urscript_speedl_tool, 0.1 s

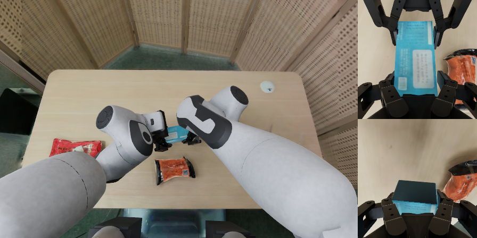R 22 780 235, -47 88 -9, 18 0 -98, 57. L -46 775 219, 47 88 8, 19 -2 -98, 64. Camera 903, 0 93 36, 100 0 0

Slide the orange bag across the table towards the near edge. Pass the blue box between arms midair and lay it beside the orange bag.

speedl(in_tool([0.000, 0.000, 0.000, 0.00, 0.00, 0.00]), a=5) # right
rq_move(84) # right
speedl(in_tool([0.003, 0.001, -0.003, -0.01, 0.02, -0.01]), a=5) # left
rq_move(63) # left
